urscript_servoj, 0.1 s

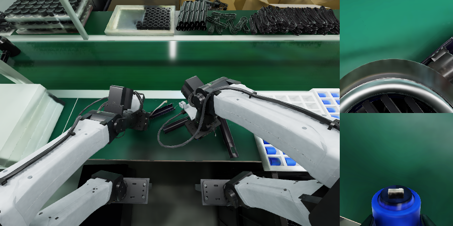R joints 29 84 54 -62 0 -3, 196 -92 80, -4 -3 -100, 53 -85 0, 29. L joints -10 68 31 -24 0 0, 265 153 65, 47 -9 -88, -17 -98 0, 74. Camera 26 9 574, 46 2 -89, 2 -100 -2
servoj([0.5104, 1.4726, 0.9393, -1.0839, 0.0027, -0.0496]) # right
rq_move(180) # right
servoj([-0.1719, 1.1867, 0.5352, -0.4154, 0.0025, -0.0013]) # left
rq_move(63) # left

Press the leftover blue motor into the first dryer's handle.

servoj([0.5536, 1.5415, 1.0790, -1.1051, -0.0012, 0.3019]) # right
rq_move(197) # right
servoj([-0.1703, 1.2218, 0.4985, -0.4361, 0.0013, -0.0055]) # left
rq_move(170) # left
